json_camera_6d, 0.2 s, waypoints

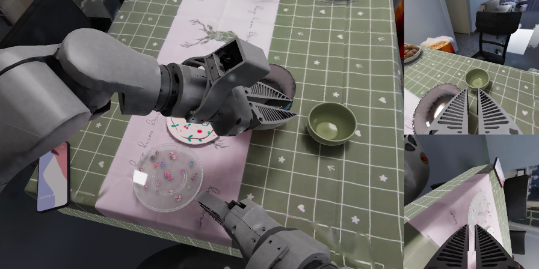R 5 123 519, -48 -18 86, -52 -73 -44, 13. L 148 -45 504, 80 5 60, 23 89 -39, 20. Camera 563, -11 -47 -88
{"right": {"position": [0.005, 0.123, 0.519], "rotation": [-0.704, 0.660, -0.261, -0.520, -0.730, -0.443], "gripper": 0.013}, "left": {"position": [0.148, -0.045, 0.504], "rotation": [0.554, -0.451, -0.700, 0.233, 0.891, -0.390], "gripper": 0.020}}

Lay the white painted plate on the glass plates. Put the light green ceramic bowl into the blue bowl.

{"right": {"position": [0.018, 0.095, 0.526], "rotation": [-0.739, 0.630, -0.239, -0.479, -0.740, -0.472], "gripper": 0.014}, "left": {"position": [0.172, -0.035, 0.501], "rotation": [0.557, -0.432, -0.709, 0.190, 0.898, -0.398], "gripper": 0.030}}
